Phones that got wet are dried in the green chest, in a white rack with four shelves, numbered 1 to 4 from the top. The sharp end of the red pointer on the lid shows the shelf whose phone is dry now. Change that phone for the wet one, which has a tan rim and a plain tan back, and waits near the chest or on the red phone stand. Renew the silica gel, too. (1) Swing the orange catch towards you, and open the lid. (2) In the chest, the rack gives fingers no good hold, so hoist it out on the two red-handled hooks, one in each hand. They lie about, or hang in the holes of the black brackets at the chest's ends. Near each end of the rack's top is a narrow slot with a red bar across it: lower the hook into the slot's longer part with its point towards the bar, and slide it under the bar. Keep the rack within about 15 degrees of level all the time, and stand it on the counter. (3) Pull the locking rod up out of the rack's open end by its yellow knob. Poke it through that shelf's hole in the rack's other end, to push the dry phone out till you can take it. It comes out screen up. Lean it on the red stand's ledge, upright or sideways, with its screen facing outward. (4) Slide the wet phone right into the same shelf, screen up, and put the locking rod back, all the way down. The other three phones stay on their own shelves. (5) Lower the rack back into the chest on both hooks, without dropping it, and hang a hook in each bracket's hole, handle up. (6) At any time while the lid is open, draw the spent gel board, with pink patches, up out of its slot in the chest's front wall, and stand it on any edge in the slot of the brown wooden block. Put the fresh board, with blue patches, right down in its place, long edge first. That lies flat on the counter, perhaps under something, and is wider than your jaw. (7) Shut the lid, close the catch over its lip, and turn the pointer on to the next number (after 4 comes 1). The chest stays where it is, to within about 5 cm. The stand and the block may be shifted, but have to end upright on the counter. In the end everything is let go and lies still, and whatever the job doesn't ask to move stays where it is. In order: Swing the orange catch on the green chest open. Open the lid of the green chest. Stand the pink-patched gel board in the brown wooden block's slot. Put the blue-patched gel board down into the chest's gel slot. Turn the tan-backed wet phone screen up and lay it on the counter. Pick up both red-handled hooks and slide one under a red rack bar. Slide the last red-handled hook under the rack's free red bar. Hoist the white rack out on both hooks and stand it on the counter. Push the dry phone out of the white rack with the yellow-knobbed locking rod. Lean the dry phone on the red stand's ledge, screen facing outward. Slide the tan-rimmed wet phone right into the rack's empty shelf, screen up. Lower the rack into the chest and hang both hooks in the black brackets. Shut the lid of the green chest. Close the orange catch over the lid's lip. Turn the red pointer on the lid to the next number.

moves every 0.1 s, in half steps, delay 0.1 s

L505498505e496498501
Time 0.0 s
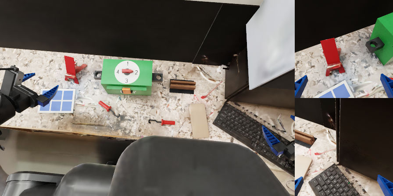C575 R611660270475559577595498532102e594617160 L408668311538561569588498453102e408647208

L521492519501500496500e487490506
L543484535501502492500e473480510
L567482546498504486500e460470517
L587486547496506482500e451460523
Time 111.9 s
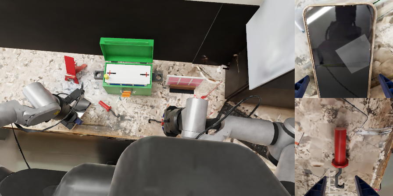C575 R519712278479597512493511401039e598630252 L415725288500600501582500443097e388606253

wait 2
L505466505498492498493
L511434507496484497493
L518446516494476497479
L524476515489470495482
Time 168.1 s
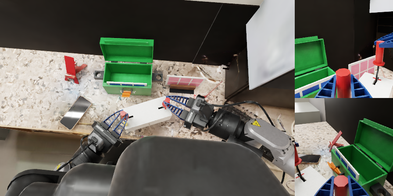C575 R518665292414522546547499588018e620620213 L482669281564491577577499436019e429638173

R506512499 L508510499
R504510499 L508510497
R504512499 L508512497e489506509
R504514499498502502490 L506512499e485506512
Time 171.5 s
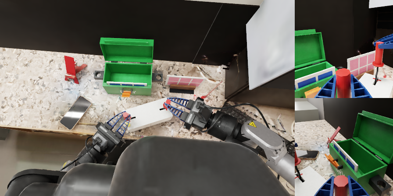C575 R520673292414521547548499588018e617626211 L484676281564490576577499436019e426642178

L503506496
L503506496
L503506496
L502506498
L502504498
hold
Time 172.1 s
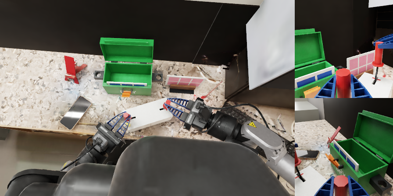C575 R519673292414521547548500588018e617626211 L484676281564490576577499436019e426641178

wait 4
R500506500 L502506502
R500512502 L504510501499500504490
R501510504 L504506503
R501504504 L502500502
hold
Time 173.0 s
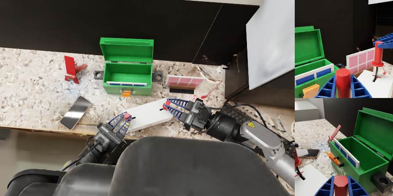C575 R519675292414522547548501588018e616627211 L485678281564492576577500436019e427642178

R496500501 L502500502
R492498499 L506500503
R490498499 L509500505
R490498499 L507500505
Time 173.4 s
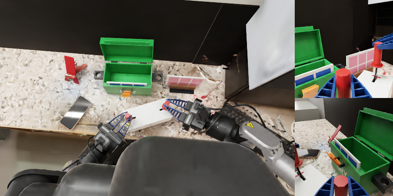C575 R518675291414522547548501588018e616627211 L485678281564492576577500436019e427642178

R492498499 L506500503e491502507
R492498499 L506500503e491502507
R492498501 L506500503
R492498501 L504500503
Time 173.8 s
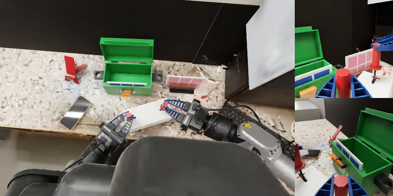C575 R517675291414522547548501588018e615628211 L487678282564492576577500436019e426642179

R494498501 L504500503
R496498501 L504500503
R498500500 L504500503
L506500503
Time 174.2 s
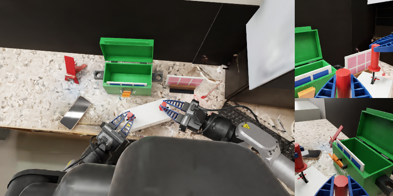C575 R516675290414522547548501588018e615628211 L487678282564492576577500436019e426642179

R498500502 L509500505
R498502502 L509500505
L504500503
L502502502
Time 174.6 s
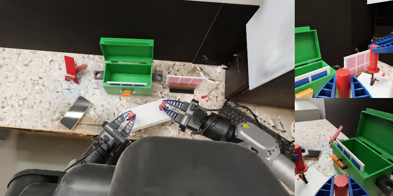C575 R515675291414521547548501588018e615628211 L489678282564492576577500436019e427643179

hold
Le491502507
Le489502508
hold
hold
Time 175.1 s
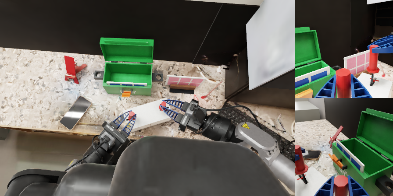C575 R515675291414521547548500588018e615628211 L489678282564492576577500436019e426643180

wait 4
R502502500500500500514 L500502502500500500515
R502502500500500500514 L500502502500500500515
R502500500500502500512 L498502500500500500512
hold
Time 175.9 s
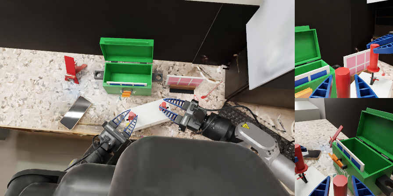C575 R516676291414521547548501588030e615628211 L489678283564492576577500436031e426643180

hold
hold
hold
R509496495 L493500495500502500506
R519496487 L486502488500502500506
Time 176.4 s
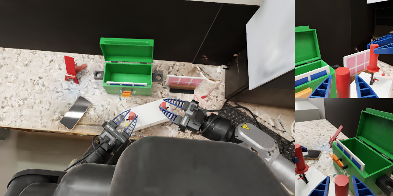C575 R516675290415521547549500587030e615628210 L489678282564492576576500435033e426643180

R524496481 L484504484
R526496480 L484506484
R524496481 L482506484498500502500
R524496483 L482506482
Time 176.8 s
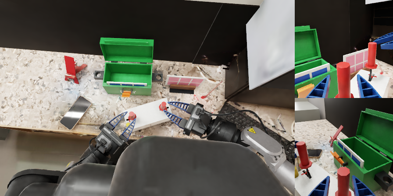C575 R520674287415521547549500587030e616626206 L486679280565492576576500435037e424641179

R517496488 L488502487
R502502486 L489504489498502502500
R489504479 L486504486
R487506481500498500500 L486502488
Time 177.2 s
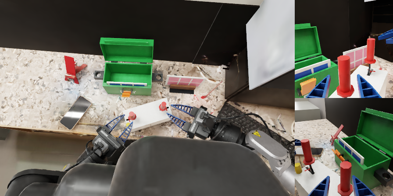C575 R522674284415521548549500587030e617624203 L484680277566494575575501434037e422640178

R485506480 L487508492498504502524
R485508478 L485514496497508506524
R482508474 L484516498495510509514
R487506481 L488510500497506506500
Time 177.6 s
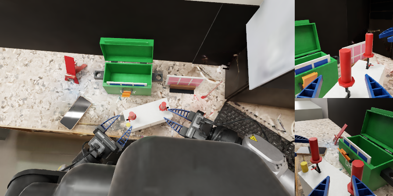C575 R519676280414521547548500588031e616625201 L481682275569497573573501431060e419638179

R487506481 L488510500497508506531
R485508478498498498500 L488514498495510507531
R480510474 L484516498495510509519
R481508476 L486516498495510509500
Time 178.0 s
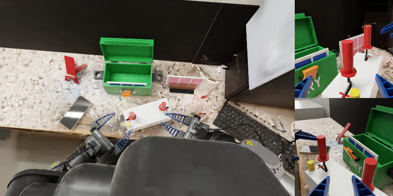C575 R516677276414522546548500588031e615626199 L478684275573502568568502427090e413636182

R483508480 L488514500497510506500
R483508480 L486514500497510506511
R481510480 L486516500495510509511
R479510479 L484518500495510511506
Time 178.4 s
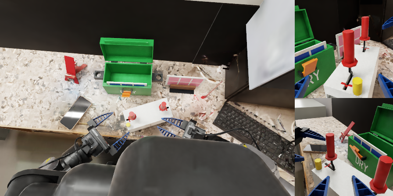C575 R513679272414522546547500588031e614627197 L475687274577508563563502422098e407635186

R479510479 L486516500495510509500
R479510479 L484516498495510509500
R484508484 L488512498497508506500
R480508488 L488514500497508506500
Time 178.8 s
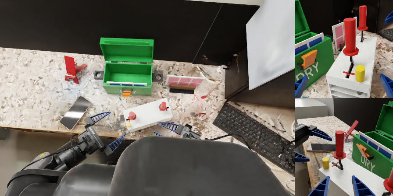C575 R509681268414522546547500588031e612630195 L472690274581515557558503418102e402633190

R477512491500498500500 L488516498495510507500
R475514491 L486518498495512509500
R475514493 L486518498495512509500
R475514491498498498500 L486516498495512509500
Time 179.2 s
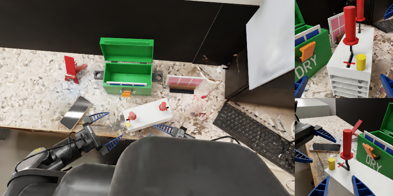C575 R505683267414522545547500588031e609632195 L469694274583521551552503414102e398631194

R481510492 L490512497497508506500
R482510498e488514504 L490512497497508506500
R478512501e484520504 L487516496495510507500
R476514503 L486516498495512509500
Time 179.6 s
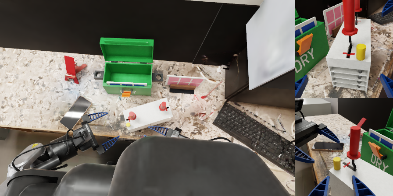C575 R500685266414523544546500589031e608635196 L467696273585527545546503411102e394629199

R476514503 L488514498495510507500
R480512503 L488512500497508506500e494498517
R482510502 L490514497497508506500
R488508502 L492508501499506504500
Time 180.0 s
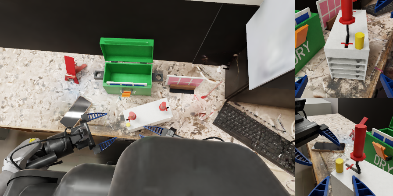C575 R496688266414523545546501589031e605638198 L464699273586532538540502408102e391628203

R488506504500498500500 L494506501499506504500
R489508506 L494508499499506504500
R489506506 L492508499499506504500
R491506505 L494508497496504503500
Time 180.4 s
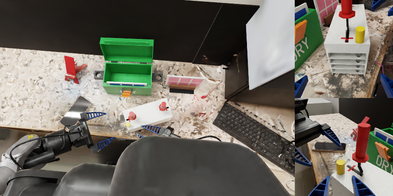C575 R494689267413523544545501589031e603640200 L463701273587535535536502407102e390627206

R491506505 L496508499496504503500
R493506505 L496506499
R492506503 L496504499498504502500
R492506503 L496506497498504502500
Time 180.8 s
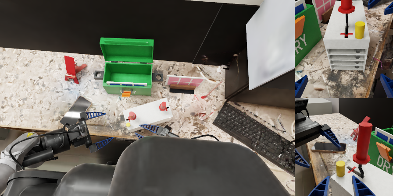C575 R492690268413523544545501589031e602641201 L461702273587537532534500406102e390627208

R493504505500498498500 L496506499499504504500
R495504505 L496506499
R494504503 L496504501500504502500
R494506503 L498504498
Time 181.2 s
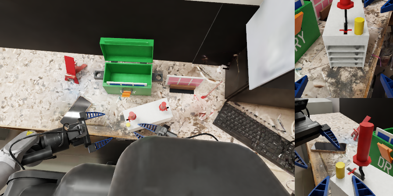C575 R491690269413524543545500589031e602642203 L460703273587539530532500405102e389626209

R494504503 L498504498498504502500
R494504503 L498504498
R494504503 L496504501498504502500
R495504505 L496506499
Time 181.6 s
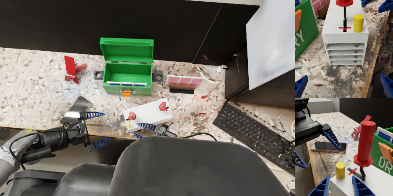C575 R490691269413524543545500589031e601643204 L460704273587540528530500405102e388626211

R495504505 L496506499498502502500
R496504503 L498504498
R498504500
hold
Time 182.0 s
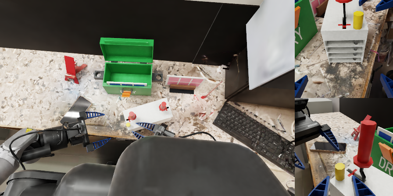C575 R489692270413524543545500589031e600643205 L459704273587541526529499404102e388626212

hold
hold
R494502503500500500495
R488502504500498500495
R487502506
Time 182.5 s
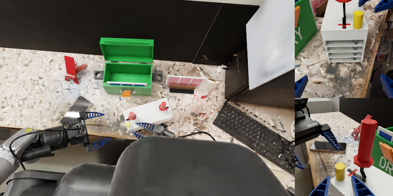C575 R488692270413524543544500590028e600644205 L459705273587542526529499404102e388626212

R487504506
R489504506
R491504505
R493504505
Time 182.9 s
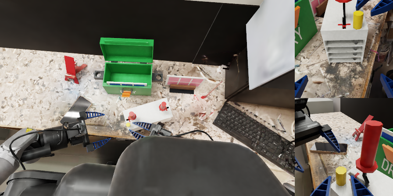C575 R486693271413524543544500590026e599645208 L459705273587542526529499404102e388626212

R492502503
R492502503
R492502503
R493502505
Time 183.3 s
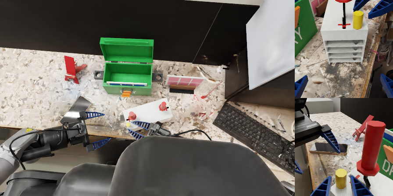C575 R484693272413524543544500590026e598646209 L459705273587541526529499404102e388626212

R494502503
R494502503
R494504503
R493504505
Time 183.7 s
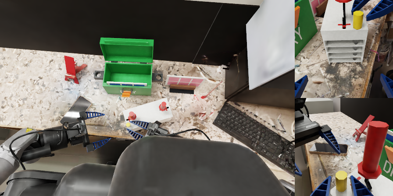C575 R483693272413524543544500590026e597646210 L459705273587541526529499404102e388626212

R493502505
R492502503
R494502503
R498502502500500500473
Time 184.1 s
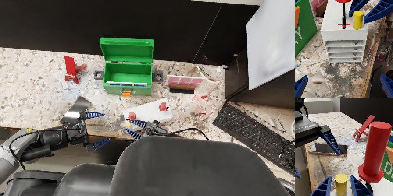C575 R482694273413524543544500590026e596647211 L459705273587541526529499404102e388626212

R500500502500500500473
R500500500500500500485
R500500500498500500485
R500500500500500500485
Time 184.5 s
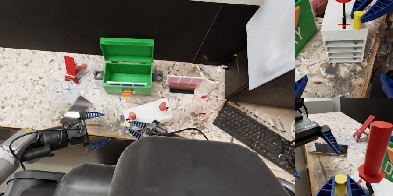C575 R482694273413524543544500590016e596647211 L459705273587541526529499404102e388626212

hold
hold
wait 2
R500480500
R500460500
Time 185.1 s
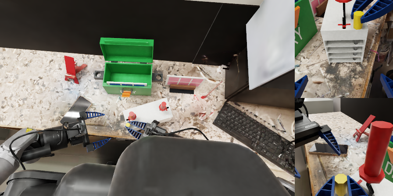C575 R482693273413524543544500590016e596647212 L459705273587541526529499404102e388626212

R498448500
R498450498
R500450498
R500450498
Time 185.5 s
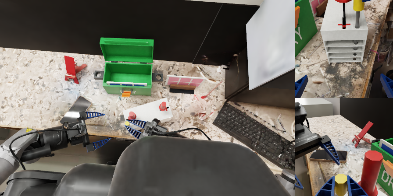C575 R482684273413524543544500590015e601643217 L459705273587541526529499404102e388626212

R498448498
R498448498
R498448498
R500450498
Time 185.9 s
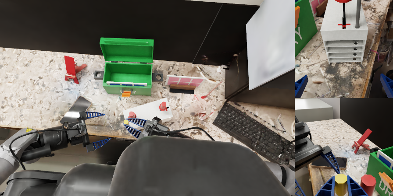C575 R482674273413524543544501590015e605638224 L459705273587541526529499404102e388626212

R500450498
R500450498
R500468498
R500488498
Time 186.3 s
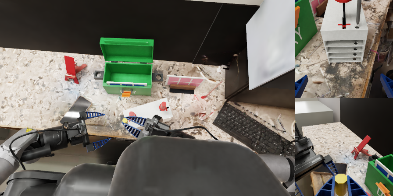C575 R481665273413524543544500590015e608633230 L459705273587541526529499404102e388626212

hold
hold
R512502500496502501490 L500500500500502502500
R524502499 L502500500
R530504498496504503490 L504500499501500504500
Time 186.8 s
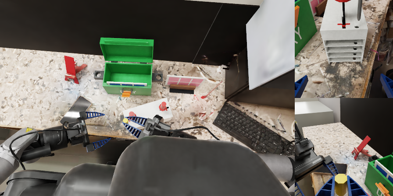C575 R483665273413524543544501590015e609632230 L459705273587542526529499404102e388625212

R530504498494504503490 L504500499
R530504498494504503490 L502500498498500502500
R530504500496504503490 L502502498496500503500
R532504500494504503490 L502502500499500504500
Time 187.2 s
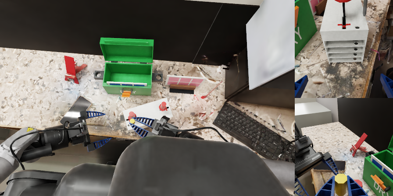C575 R489665273413524544546505589015e613630223 L460705273586544526529500404102e387624213

R530504500494504503490 L504500499
R528506500494506503490 L504500499498500502500
R528508500491508505490
R531508502489510506490 L502500500499500504500
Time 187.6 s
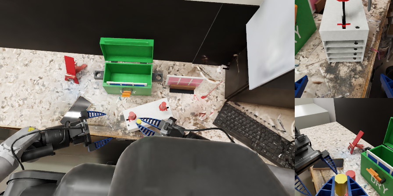C575 R494666272414523546549510587015e615628216 L460705273585546525529499404102e387623213

R533508504489510506490
R533508502489508506490 L504500499
R525508503492506503490 L502502500500500502500
R525510505491510505490 L504500499
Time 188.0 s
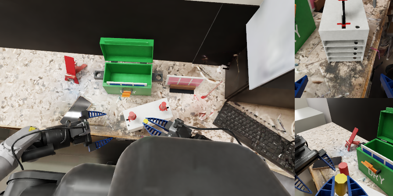C575 R500667273416523549553518583016e616627208 L461705273584548525529499404102e386622214

R527510505485512510490 L504500499498502502500
R531512504483514510490 L502502500499500504500
R523508505487510506490 L502500502
R523508505487510508490
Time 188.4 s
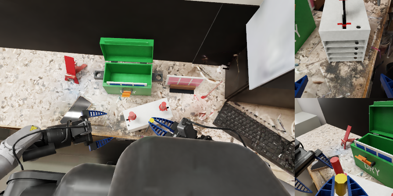C575 R505669273418523553558529577016e615626201 L461705274583550525529500404102e386621215

R527508507485512510490 L502502498498500502500
R531512506481516511490
R519508504489510506490 L502500500498502502500
R519508504489510508490 L502500500
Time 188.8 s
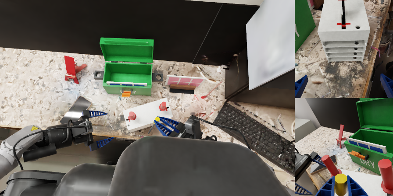C575 R510670274421524557561540568016e615625196 L462705273582551525529499404102e385621215

R523508507485512510490 L504500499501500504500
R529512508481514511490 L504500499
R519508506489510508490
R521508503489510506490 L500502498498500502500
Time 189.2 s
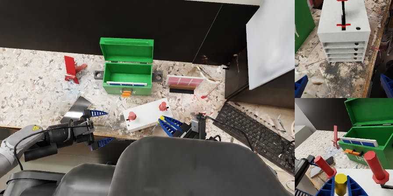C575 R514672276424525560563550559016e614625192 L462705274582552524529500404102e385620216

R525510505485512508490 L502502500
R529512508483512510490 L504500499498500502500
R521510507489510508490
R521508507489510506490 L502500500498502502500
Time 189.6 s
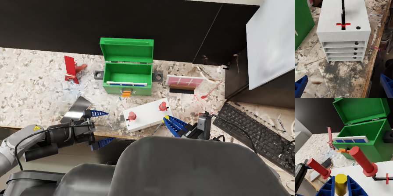C575 R518674277427527563564559549016e613624190 L463705273581554524529499404102e384619217

R523510507485512508490 L502500502499500504500
R527512509485512508490 L504500501
R525512509489510508490 L504500499
R525510509489510508490 L502500500500500502500
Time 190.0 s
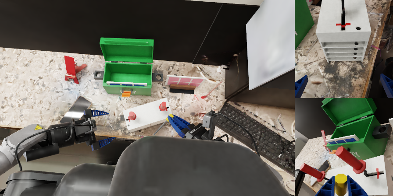C575 R523675278431529566564567538016e613623188 L463705274580556524529499404102e384618218

R528512511487510508490 L502500502501500504500
R528512511485510508490 L504500499
R528512511487512508490 L504500499498502502500
R528512512487512508490
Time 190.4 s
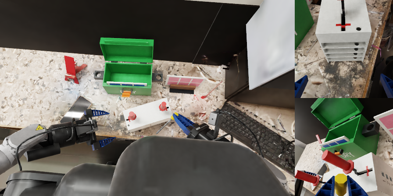C575 R528677280434531568562574526016e614622188 L464705274579557523529500404102e383617219

R528514512487510508490 L502500502499500504500
R528514512489510506490 L504500501
R526512513489510506490 L504498501
R522510511491508505490 L502500500500500502500
